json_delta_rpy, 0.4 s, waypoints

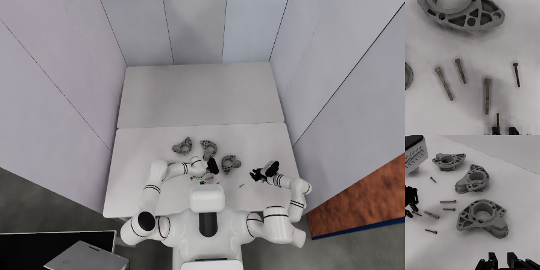R 321 -272 144, 48 47 -74, 67 -74 -4, 20. L 304 18 18, 2 -6 -100, -96 -27 0, 18. Camera -110 17 1386, 48 -1 -88, -3 -100 -1

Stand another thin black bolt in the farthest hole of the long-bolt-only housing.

{"right": {"rotation": {"roll": 0.0, "pitch": 0.0, "yaw": -0.1}}, "left": {"position": {"x": 5.9, "y": 6.8, "z": 8.5}, "rotation": {"roll": -25.0, "pitch": -7.0, "yaw": 2.7}}}
